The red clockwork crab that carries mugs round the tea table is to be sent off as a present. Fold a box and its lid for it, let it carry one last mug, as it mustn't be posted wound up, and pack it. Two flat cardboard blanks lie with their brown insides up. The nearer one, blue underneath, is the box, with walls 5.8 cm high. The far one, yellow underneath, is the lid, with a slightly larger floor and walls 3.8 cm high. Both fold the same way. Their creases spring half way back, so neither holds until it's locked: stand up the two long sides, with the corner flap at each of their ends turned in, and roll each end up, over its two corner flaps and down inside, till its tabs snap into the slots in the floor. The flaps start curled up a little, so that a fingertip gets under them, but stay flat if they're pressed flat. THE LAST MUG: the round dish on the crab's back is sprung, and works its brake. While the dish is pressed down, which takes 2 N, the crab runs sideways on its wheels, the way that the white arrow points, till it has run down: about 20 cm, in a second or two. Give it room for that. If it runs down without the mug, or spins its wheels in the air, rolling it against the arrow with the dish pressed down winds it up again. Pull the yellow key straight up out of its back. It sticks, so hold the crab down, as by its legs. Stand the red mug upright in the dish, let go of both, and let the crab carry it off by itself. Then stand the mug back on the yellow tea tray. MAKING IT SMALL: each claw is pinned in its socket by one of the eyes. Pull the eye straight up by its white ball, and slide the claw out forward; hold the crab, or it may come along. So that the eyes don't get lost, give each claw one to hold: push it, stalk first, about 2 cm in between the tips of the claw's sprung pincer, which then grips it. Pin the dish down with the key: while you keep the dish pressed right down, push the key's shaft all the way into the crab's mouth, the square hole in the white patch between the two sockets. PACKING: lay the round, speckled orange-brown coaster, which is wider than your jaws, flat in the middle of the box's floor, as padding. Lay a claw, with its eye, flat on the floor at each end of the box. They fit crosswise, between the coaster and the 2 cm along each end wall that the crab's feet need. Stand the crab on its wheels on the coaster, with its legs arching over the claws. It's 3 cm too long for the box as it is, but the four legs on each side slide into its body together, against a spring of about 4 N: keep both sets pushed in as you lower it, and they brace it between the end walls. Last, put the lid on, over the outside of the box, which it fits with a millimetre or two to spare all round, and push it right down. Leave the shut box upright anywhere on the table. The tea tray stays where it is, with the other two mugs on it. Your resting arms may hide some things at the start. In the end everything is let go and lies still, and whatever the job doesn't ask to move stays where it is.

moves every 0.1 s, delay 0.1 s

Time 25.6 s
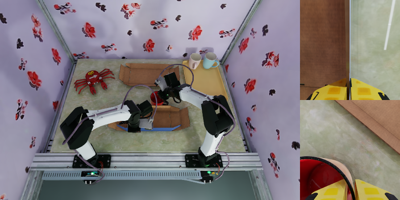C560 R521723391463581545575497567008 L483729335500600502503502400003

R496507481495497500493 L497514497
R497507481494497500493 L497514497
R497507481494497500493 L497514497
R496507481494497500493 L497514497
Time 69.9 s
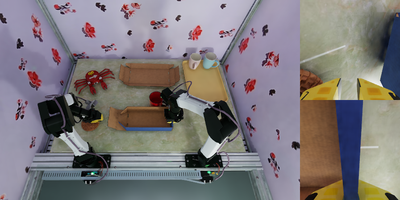C560 R536733346499600492600501501009 L431734350571571501571429502018

R500507508504500499492
R500507508504500499492 L509504501500501506500
R500507508504500499492 L517508502499501512500
R500507508504500499492 L523503504500501508504
R500507507504500499492 L522495509504500505500
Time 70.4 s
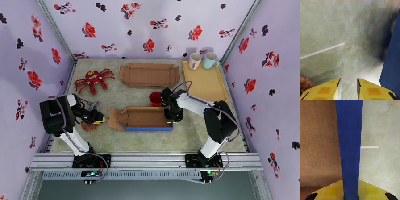C560 R536733346499600492600501501009 L435735348570571497571430505019

R500507508504500499492 L514485513506498501512
R500507508504500499492 L514477512506497497510
R500507508504500499492 L519473511506498497514
R500507507504500499492 L523471510505499498509
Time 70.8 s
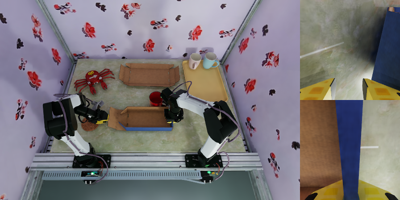C560 R536733346499600492600501501009 L440733349570571497571430505033

R500507507504500499492 L528474509505500498509
R500507508504500499492 L531479508504499498505
R500507508504500499492 L532484508503498498506
R500507508504500499492 L533487509504498498500
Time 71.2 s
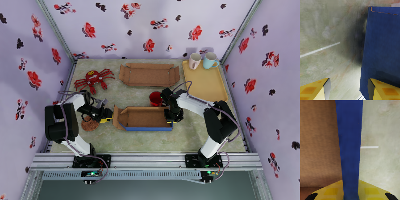C560 R536733346499600492600501501009 L448727349572570496570428504044

R500507507504500499492 L533490511506498498500
R500507508504500499492 L534492512507497499500
R500507507504500499492 L535492513507497499500
R500507507504500499492 L535492514507497499500
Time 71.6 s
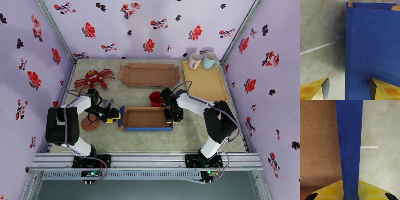C560 R536733346499600492600501501009 L458727348572569495569428505046

R500507508504500499492 L535493515507497500500
R500507508504500499492 L535493515508497501500
R500507508504500499492 L531494515508497506500
R500507507504500499492 L526495517509497511500
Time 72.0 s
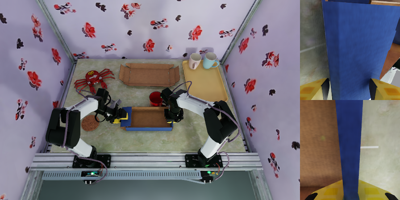C560 R536733346499600492600501501009 L468727347572569493570429506046

R500507507504500499492 L518496518510497517500
R500507507504500499492 L512495520511498521500
R500507508504500499492 L508494522511498523496
R500507508504500500492 L505495522511498524500
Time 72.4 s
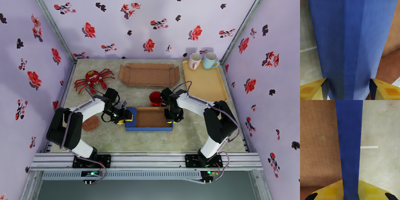C560 R536733346499600492600501501009 L473729346559580492581442506046

R500507508504499500492 L504498521510498525494
R500507507504499500492 L503501521509498525500
R500507507504499500492 L502502520509498526494
R500507507504499500492 L502502520510498526500
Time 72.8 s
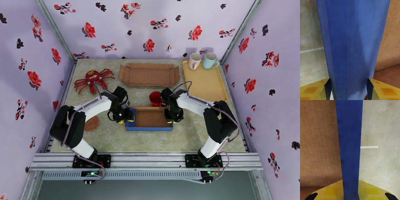C560 R536733346499600492600501500009 L473730346537593491593463503040

R500507507504499500492 L500503520510498526493
R500507507504499500492 L500503520510498526494
R500507507504499500492 L498501521511498519473
R500507507504499500492 L496499520511498513476
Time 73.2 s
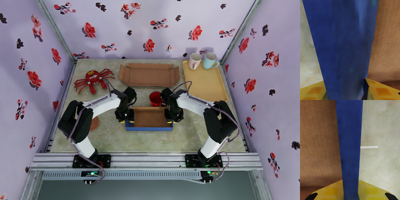C560 R536733346499600492600501500009 L471732347512599490599489501027

R500507508504499500492 L498497520511498507488
R500507507504499500492 L501496520511499504500
R500507507504499500492 L499497520510499505500
R500507507504499500492 L499497519510499505500
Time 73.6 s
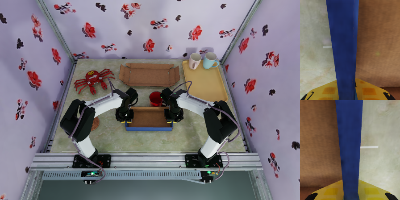C560 R536733346499600492600501500009 L469733347505599490600495502011

R500507507504499500492 L499497519510499505490
R500507507504499500492 L499497519510499505490
R500507507504499500492 L500497519510500504492
R500507507504499500492 L501497519510500504492
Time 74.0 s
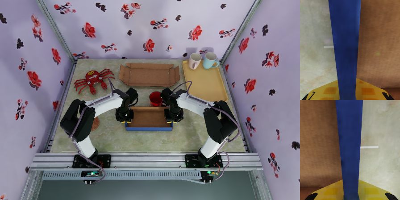C560 R536733346499600492600501500009 L469733347504599491600496502009

R500507507504499499492 L500497519510500503492
R500507507504499500492 L501497519510500503493
R500507507504500500492 L501497519510500503493
R500507507504499500492 L501497519510500503493
R500507507504499500492 L501497519510499502493
R500507507504499500492 L500497519510499502493
R500507507504500500492 L501497519510500502493
R500507507504499500492 L501497519509500502493
R500507507504499500492 L501497518509500502493
R500507507504499500492 L501497518509500502493
R500507507504500499492 L502497518510500502493
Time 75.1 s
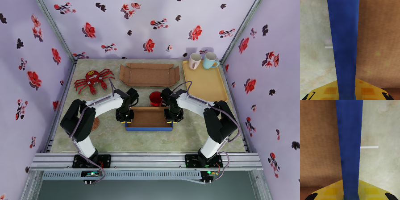C560 R536733346499600492600501500009 L469733347503600491600498502009

R500507507504499500492 L502497518509500502493
R500507507504499500492 L501497518509500502493
R500507507504499500492 L501497519509500502493
R500507507504499499492 L501497509505500501493
R500507507504499500492 L500498500500500500493
R500507507504500500492 L500498500500500500527
R500507507504500500492 L500498501500500500527
R500507507504499500492 L499498501501500501520
R500507507504499499492 L500498502
R500507507504499499492 L500498503
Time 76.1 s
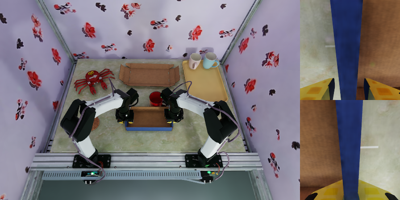C560 R536733346499600492600501500009 L469733346502599490600498502034

R500507507504500500492 L500498503
R500507507504499500492 L500483503
R500507507504499500492 L500468503
R500507507504499500492 L501459505
R500507507504499499492 L489458506504500497500
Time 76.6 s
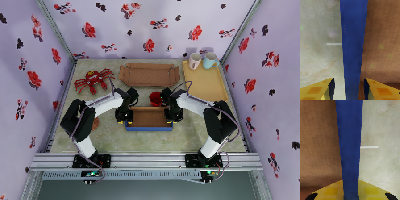C560 R536733346499600492600501500009 L469729346501599488600499502034

R500507507504500500492 L474461503505500496500
R500507507503500500492 L468467501504500496500
R495502505 L463476500504501496505
R491497503502499500492 L461486497503502496505
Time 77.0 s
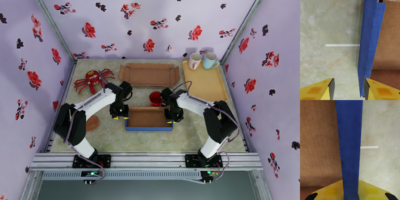C560 R536733346499600492600501500009 L462720348504600491600496505035

R488493501 L459492496503503496500
R478494501 L457492496504503495500
R468494500 L459491498505504494500
R464494499 L461492498505504494500
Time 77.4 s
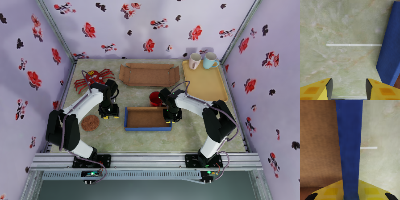C560 R532732346501600493600499502009 L446718347509599492599492508038

R463495498 L461492498505505495505
R463495497500502502492 L461493497505506495505
R464495497499502502492 L462493497505506495500
R463496496499502502492 L461492497505506495500
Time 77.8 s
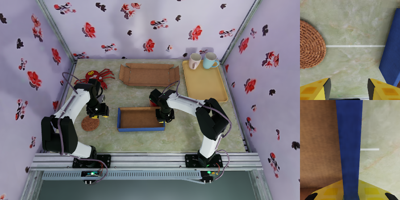C560 R523732346501600494600499504009 L434717347513599493599488509043

R463496494499502502492 L461492497505506494500
R464496492498502502492 L463492498505506495500
R464496492498502502492 L462491500506506495505
R464497491498502501492 L462491502506507495505
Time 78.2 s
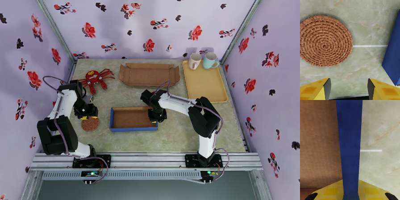C560 R512732347501600496600500504009 L419717345519598495598482510045

R465497491497502501492 L462490505506506495500
R469499490497502501492 L462494506506506496500
R474501489497502501492 L466497506506506496500
R479502489496502500492 L470499505506506496500
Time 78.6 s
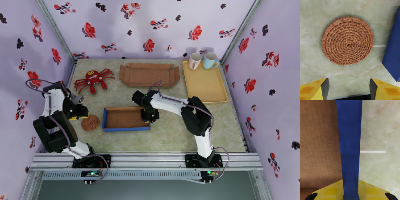C560 R503732347500600497600500504009 L407716345523597496597477509047

R483503489496502500492 L477498505505506497500
R487503490496502501492 L487502506505505498500
R492503490496501501492 L495505506504504499500
R493503490497501501492 L498508506504503500500
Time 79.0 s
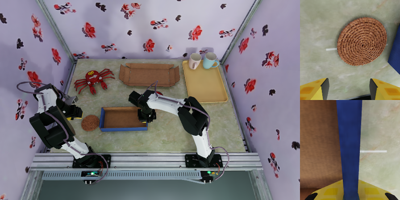C560 R500732346500600496600500503009 L401718345527596497596473506047

R493503490497501501492 L498510506504502501500
R493503490497501501492 L498512506504501501500
R493503490497501501492 L498513506504501500500
R493503490496501501492 L497512507504501501500
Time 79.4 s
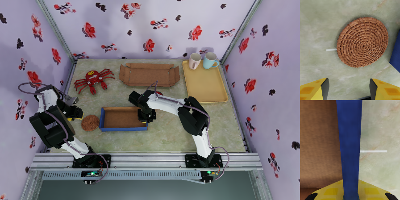C560 R500732346500600496600500503009 L401720345527596497596473505047

R494503491497500501492 L498513507504501501500
R495503493497500501492 L497510506504500501500
R496503494497500501492 L497507506504500501500
R496503494497500501492 L497504506504500501500
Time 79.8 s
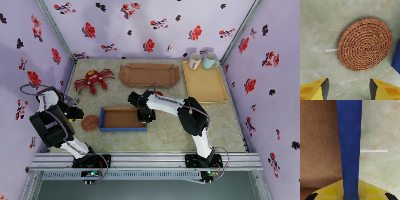C560 R499732346500600497600500502009 L401723345527596497596473505047

R497503494497500501492 L498503506503500501500
R497503494497499500492 L498503505503500500500
R497503494497499500492 L498503505503500500500
R497503495497499501492 L498503505503500500500
R497503495 L498503505503500501500
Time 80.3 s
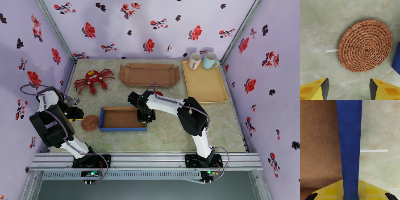C560 R499732346500600496600500502009 L401723345527596497596473504047

R497503495 L498503505503500501500
R497503495 L498503504
R497503495 L499502503
R497503495 L499502503
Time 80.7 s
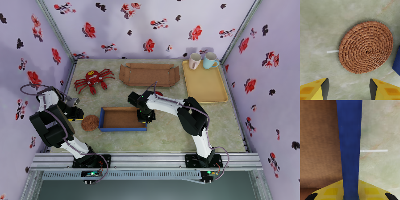C560 R499733346500600496600500502009 L400723346527596498596474504047

R497503495 L499502503
R497503495 L499502503
R498503495 L499502503
R498503495 L499502503
R497503495 L499501502
R498503495
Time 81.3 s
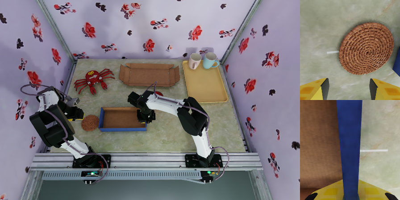C560 R499733345500600496600500502009 L400724346526596499596474504047

R498503495
R498502495
R498503495
R499502497499500500492
R500501499
R499501499500500500522
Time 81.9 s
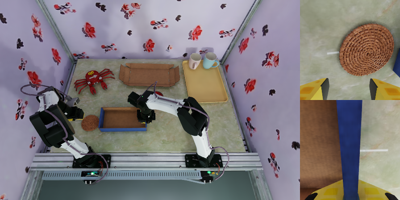C560 R499733345500600496600500502009 L400724346526596500596474504047

R499501499500500500522
R500500499500500500517
R502495501
R503492502
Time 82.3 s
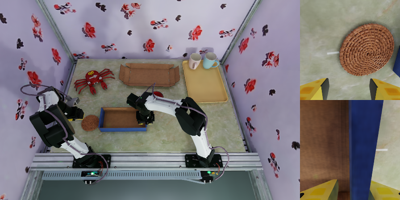C560 R498735345501600495600499502029 L400724346526596500596474504047

R503492502
R503477502
R503462502500499501500
R503452502
R500453501502492503500 L501508500
R501461499503485503500 L501517500
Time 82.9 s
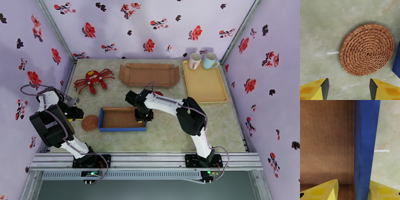C560 R495729346499600497600502502029 L400724346526596500596474504047

R499471498505479504496 L502524501500501500500
R495473500507475506500 L500527503
R491475503508474508495 L499520505
R488476506510473510500 L499512505
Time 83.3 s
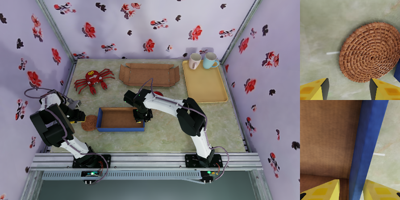C560 R493728345498600497598503521025 L401731345527596499596473504047

R485477508511473512500 L499505506
R484478508511473512500 L500503504
R484478508512473513494 L501503502
R483477509512472513494 L501503502
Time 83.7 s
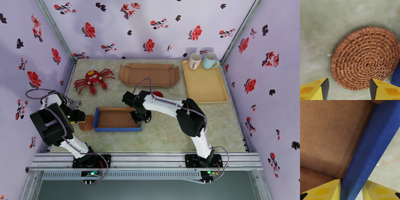C560 R490729345493600500591506540022 L400732346526597500597474504047

R482476509512472514495 L502502501
R481477508511472513500 L502502501
R481478507511472514495 L502502501
R481478506511472514500 L502502501
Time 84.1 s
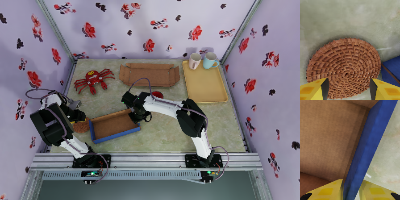C560 R486729347485599504579510561017 L400732346526597501597474504047

R481479506511471514495 L502502501
R481478506511471513500 L502502501
R478480505511469514495 L501502501
R479482501510466513495
